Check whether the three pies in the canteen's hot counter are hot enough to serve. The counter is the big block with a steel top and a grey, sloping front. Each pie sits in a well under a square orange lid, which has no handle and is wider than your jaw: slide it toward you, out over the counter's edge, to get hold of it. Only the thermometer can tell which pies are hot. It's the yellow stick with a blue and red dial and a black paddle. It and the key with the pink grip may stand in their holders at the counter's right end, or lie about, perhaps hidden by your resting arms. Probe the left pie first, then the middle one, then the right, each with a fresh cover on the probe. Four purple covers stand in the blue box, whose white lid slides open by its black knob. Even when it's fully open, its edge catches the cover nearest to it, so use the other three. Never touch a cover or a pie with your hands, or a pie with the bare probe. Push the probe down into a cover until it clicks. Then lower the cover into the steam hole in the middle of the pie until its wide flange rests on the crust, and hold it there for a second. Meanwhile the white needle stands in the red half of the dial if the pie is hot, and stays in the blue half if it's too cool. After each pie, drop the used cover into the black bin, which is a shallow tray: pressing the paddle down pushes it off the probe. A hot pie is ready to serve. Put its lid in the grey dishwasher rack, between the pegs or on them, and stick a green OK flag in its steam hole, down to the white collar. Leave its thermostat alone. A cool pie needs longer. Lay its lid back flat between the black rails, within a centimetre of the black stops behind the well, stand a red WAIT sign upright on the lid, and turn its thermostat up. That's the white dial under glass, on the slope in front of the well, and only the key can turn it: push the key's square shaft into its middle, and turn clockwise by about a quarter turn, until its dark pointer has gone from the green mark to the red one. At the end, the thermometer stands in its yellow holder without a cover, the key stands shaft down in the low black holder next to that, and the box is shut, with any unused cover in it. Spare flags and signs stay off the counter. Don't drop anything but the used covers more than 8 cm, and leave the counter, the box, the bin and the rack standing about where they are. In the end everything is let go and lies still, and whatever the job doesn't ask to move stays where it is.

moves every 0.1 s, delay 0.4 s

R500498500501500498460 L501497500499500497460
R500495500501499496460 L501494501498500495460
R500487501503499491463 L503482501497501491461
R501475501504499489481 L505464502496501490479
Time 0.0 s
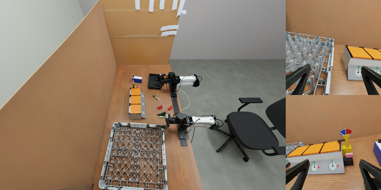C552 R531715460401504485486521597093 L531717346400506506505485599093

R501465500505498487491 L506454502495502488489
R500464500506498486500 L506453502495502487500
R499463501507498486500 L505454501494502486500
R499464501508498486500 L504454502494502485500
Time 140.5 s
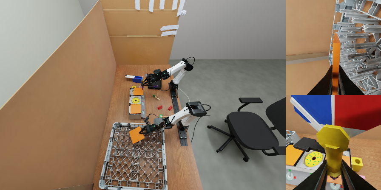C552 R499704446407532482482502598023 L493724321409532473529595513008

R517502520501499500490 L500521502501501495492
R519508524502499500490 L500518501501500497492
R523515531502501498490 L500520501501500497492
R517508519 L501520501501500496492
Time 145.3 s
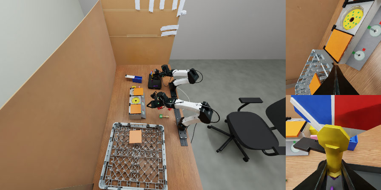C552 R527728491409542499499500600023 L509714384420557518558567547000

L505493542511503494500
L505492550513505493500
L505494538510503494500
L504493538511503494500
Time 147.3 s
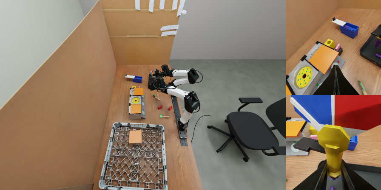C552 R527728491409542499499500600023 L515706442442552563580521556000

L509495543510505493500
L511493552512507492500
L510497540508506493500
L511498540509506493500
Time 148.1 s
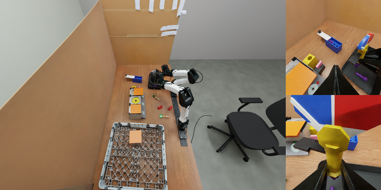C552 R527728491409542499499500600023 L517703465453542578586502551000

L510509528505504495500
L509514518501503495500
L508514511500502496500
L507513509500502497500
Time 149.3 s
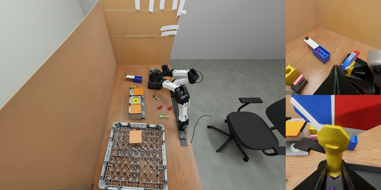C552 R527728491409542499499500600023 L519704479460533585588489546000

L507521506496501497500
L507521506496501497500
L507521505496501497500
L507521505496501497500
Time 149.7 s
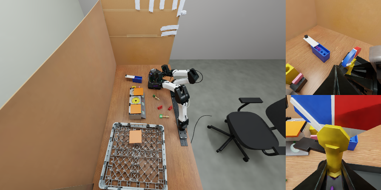C552 R527728491409542499499500600023 L520706479460534585588489546000

L507521506496501497500
L507521505496501497500
L507521505496501497500
L507521506496501497500
L507521506496501497500
L507521505496501497500
L507521505496501497500
L507521506496501497500
L507521506496501497500
L507521505496501497500
L507521506496501497500
L507521506496501497500
L507521505496501497500
L507520505496501497500
L507521505496501497500
L507520506496501497500
L507520505496501497500
L507520506496501497500
L507520506496501497500
R500499500 L508524506496501498500
L509528507496501498500
L511535507495501497500
L512541506493501496500
L512543506493501496500
L511541505494501496500
R497492500500499502490 L510539505495500497500
R496486499501498504490 L509537504495500497500
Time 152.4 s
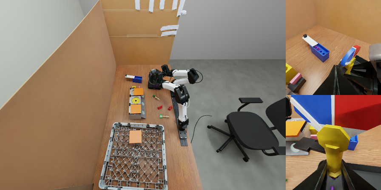C552 R527728491410543499499500600023 L521709480461535585589489545000

R496486499501498504490 L511546502492500495500
R496487499501498504490 L512556499489501494500
R496488500501498504490 L511550499490501494500
R496488500501498504490 L510545500491501495500
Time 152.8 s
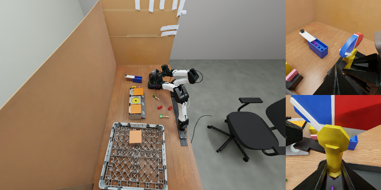C552 R527728491410543499499500600023 L523715481462536585589489544000

R497491500501499503490 L507525501494500497500
R498496501500500501490 L505510501496500498500
R499499501 L503499502498500499500
L501485503501500500500
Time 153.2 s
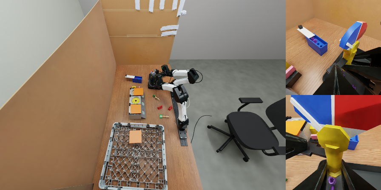C552 R527728491410543498498500600023 L523719480463538585589488544000

R499497501 L499469504503500502500
R499497501 L498458505506501503500
R499497500 L499455504506501504500
R499497500 L500458503504501503500
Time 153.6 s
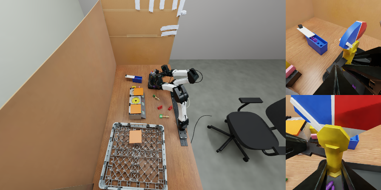C552 R527729491410543498498501600023 L523719480463539584589488545000

R491489505502501503490 L503474494501501501500
R483480509504502505490 L506485487499501501500
R471479515503504506490 L506487480498499502500
R462480519502506506490 L504491475496497503500
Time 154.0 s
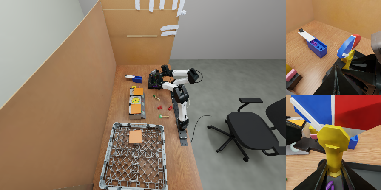C552 R527729491410543499499501600023 L523713481463538585589488544000

R470485516501506504490 L501493480497497503500
R470488517500508503490 L500496486496496505540
R464483519501509506490 L499501489495495507540
R458481522501510507490 L500505490494494509528
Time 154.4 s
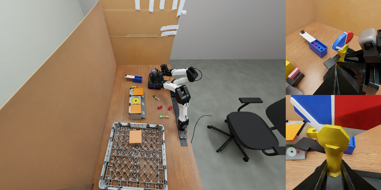C552 R520725495408538501500497600023 L525709477463538585589489544000

R458484523500511506490 L499506489493493511505
R457484524500511506490 L498505487492492513500
R457483524500511506490 L498504487491492514500
R457482524501511506490 L497504486491491514500
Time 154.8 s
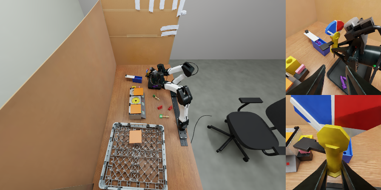C552 R510724499407536507506497600023 L524709473458539582588494548041

R456482523501511507490 L496504485490490515500
R457481522501511507490 L496504485490490515500
R457483522501511507490 L495508483488490516500
R456485523501511508490 L494513482487489517500
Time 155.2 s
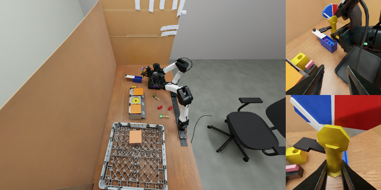C552 R497723505407533515515498599023 L523713469448540576584507553042

R466486518501509507490 L496511485488491513500
R476496513501507505490 L496512484487490514500
R481501510501506505490 L495514482486489516500
R488513505500504503490 L494519479484487518500
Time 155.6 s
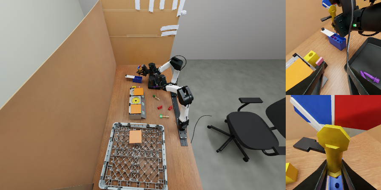C552 R483721511407528522523498597023 L521716465436539567577524559042

R496523500499503500490 L493524477482486518500
R499515498 L492528476480485518500
R500511497 L493534476478485517500
R499505497 L494535475477485517500
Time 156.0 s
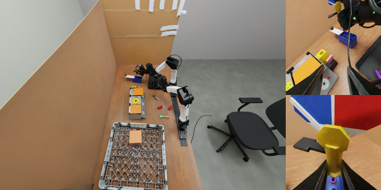C552 R478725515407526527528499596023 L519717460425532558566540563042

R499503497 L494534475477485517500
R498503497 L494533475477485517500
R499503497 L494534475476484516500
R499503497 L494534474476484514500
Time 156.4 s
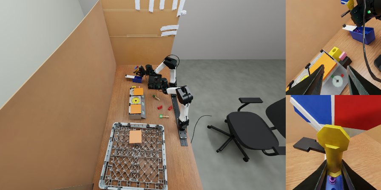C552 R478728515408526528529499596023 L515720454413522544548559566042

R499503497 L494532475477485512500
R499503497 L494529478479487509500
R499503497 L494528482481489507500
R499503497 L494526486483491505500
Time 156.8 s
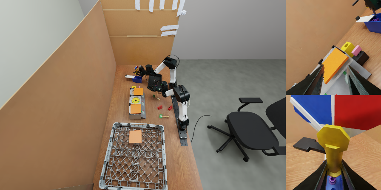C552 R478728515408526528529499596023 L512725448404508528525573563042

R499503497 L494526488484492504500
R499503498 L495521491487494502500
R499502499 L494519495490496500500
L493516498493498499500
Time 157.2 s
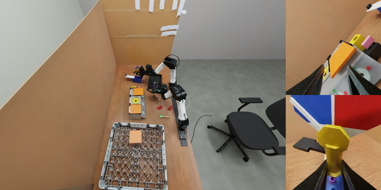C552 R478728515408526528529499596023 L511728444402500519511582556042

L492516500496499499500
L491516502497499499500
L494513504
L496510505
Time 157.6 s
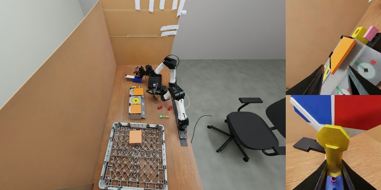C552 R478728515408526529529499596023 L509732442401499516507586550042

L497507505
L497508505
L498508505
L498508505
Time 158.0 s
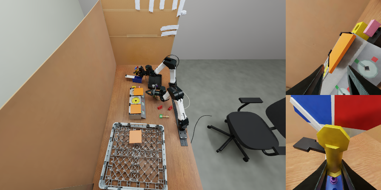C552 R478728515408526529529499596023 L508734441401499514506587549042

L498508505
L498508505
L498508505
L498507504
L499504502
L499502501
L500501501
hold
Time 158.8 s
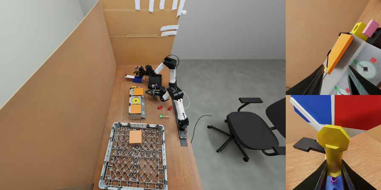C552 R478728515408526529530499596023 L507735442401500514507587548042

R499502498499499500490
R498504497499498500490
R498506497
R499507498499498499490
R499508498
R499508498499498498490
R500508498
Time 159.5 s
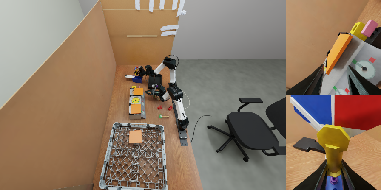C552 R477729515408526529530499596023 L507735442401500514507587548042

R500507498499498498490
R500508498
R500508498499498498490
R499509498
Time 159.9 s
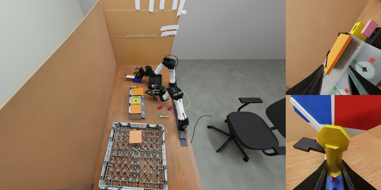C552 R477732515408528528529500596023 L507735442401500514507588548042

R499508498
R499508498500498499490
R499508498
R498508498
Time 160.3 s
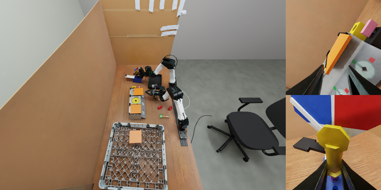C552 R477734515409530528529500596023 L507735442401500514507588548042

R498508498
R499508498
R499507498
R499508498500498499490
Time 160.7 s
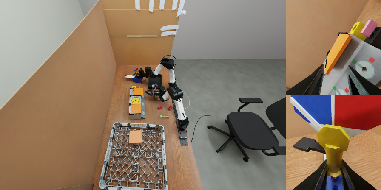C552 R477737515409530528529500596023 L507735442401500514507588548042

R499509498
R499509498
R499507498500498499490
R501509497499498497490
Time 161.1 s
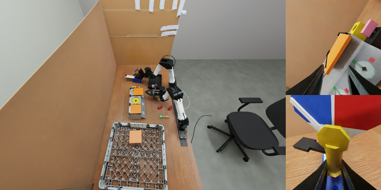C552 R476739515409530528529500596023 L507735442401500514507588548042

R502511497499498497490
R503511497499498497490
R504514496499498496490
R504513496499498496490
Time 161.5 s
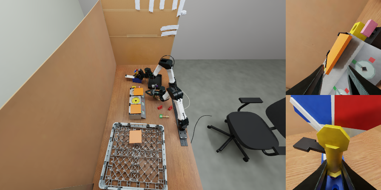C552 R476741515409531528529500596023 L507735442401500514507588548042

R505516496498498495490
R506518495498498494490
R507521495498498493490
R508524495497498493490
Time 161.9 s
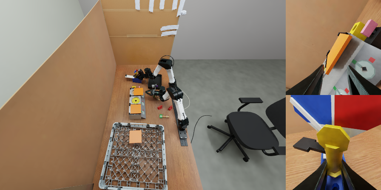C552 R476742515409532528529500596023 L507735442401500514507588548042

R509526494497499492490
R510529494497499491490
R511532493496499490490
R512535493496498489490
R513537492496498489490
R513536493496499489490
R513536493496499489490
R513536493496499489490
R513536493496499489490
R513536493496499489490
R513536493496498489490
R513536492496498489490
R513536493496499489490
R513536493496499489490
R513536493496499489490
R513537493496499489490 L499499500498500501500
R513537492496498489490 L498497500497500502500
R513536493496498489490 L495499500492500502500
R513536493496499489490 L492500501487500502500
R513536493496499489490 L489500501482500503500
R513536493496499489490 L487501500479500504500
R513536493496499489490 L484501501477500504500
R513536493496499489490 L482501502476500504500
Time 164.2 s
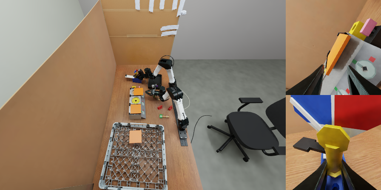C552 R476742515409532528529500596023 L506736442401500515506591542042

R513536493496498489490 L480499503478500503500
R513537492496498489490 L479499503479500503500
R513536493496499489490 L483499502484501503500
R513537493496499489490 L487499502488501502500
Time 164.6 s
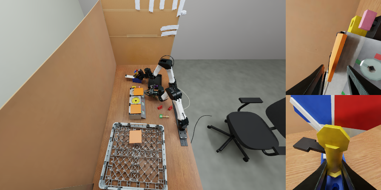C552 R476742515409532528529500596023 L502736443401500514503598522042

R510522495497499492490 L493500501492501501500
R506507497498499496490 L497499501496501501500
R503492499500500499490 L498499500
R502488499500500500490 L498499500
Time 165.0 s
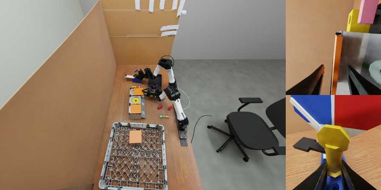C552 R476742515409532528529500596023 L496736444401500514501600504042

R500474500502500503490 L498499499500500501460
R499459500503500506490 L498499499500499501460
R497445500504500509490 L498499499501499501479
R497436501504500510490 L498501498500499500492
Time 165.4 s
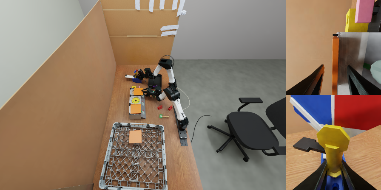C552 R477742515410533528529500596023 L496736444401500515500600500042

R496435502504500510490 L499500498500499500492
R495439503504500509490 L499500498500499500492
R495438495503498508490 L499500498
R497439487502496507490 L499500498
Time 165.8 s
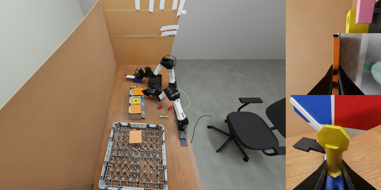C552 R477734514409530528529500596023 L496736445401500515500600500008

R501447473502493506490 L503491496
R504455464501491505490 L508482495
R505467465501491503490 L510477494501499500492
R504467467501492503490 L514472493
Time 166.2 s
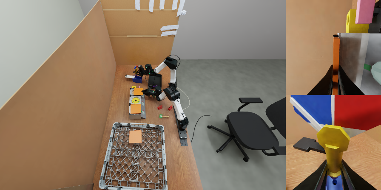C552 R477723513408528527528500596023 L496736445401500515500600500008

R503465468501492504490 L516467493503499501492
R502459467501492505490 L519462495504499502492
R501460475501493506490 L516463494505498502492
R501459473502493507490 L510469489505498502492
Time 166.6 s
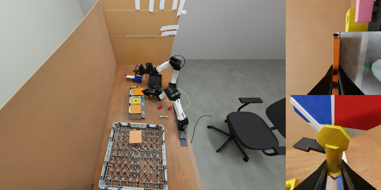C552 R477713502406526520521500598023 L496736444401502516501600497008

R501459467501492507490 L506476484503499502492
R502457459501491507490 L503481481503499501492
R502459469501493507490 L502480484503500501492
R503469470501494506490 L499475474505499502492
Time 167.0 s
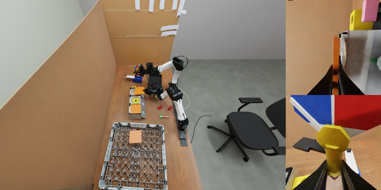C552 R478709493404526513513500599023 L500730443401501515501600497008

R505480467501493504490 L498472464505499502492
R507488461500492502490 L498472458506500503492
R508492471500494501490 L499473468506501503492
R507499472500495500490 L499475469505502503492
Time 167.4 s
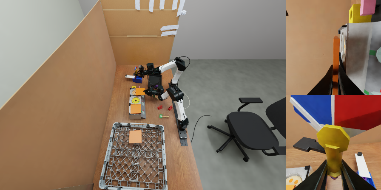C552 R478703480403524503503500600023 L500730439401503515503600495008

R505506469500495499490 L500476466505502502492
R504509462500493500490 L499474459505502503492
R503506472500495500490 L500474467505501503492
R502510473500495500490 L501476471505502503492
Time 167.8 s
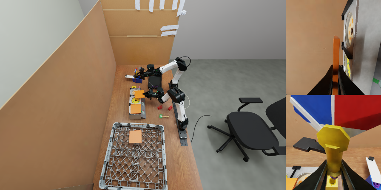C552 R478702468403523494494500600023 L499728427401503513502600495008

R503513472500495499490 L503479473505503503492
R503514469500494499490 L502479471505503503492
R503512477500496499490 L502480476505502503492
R502512485500498499490 L503480483505502503492
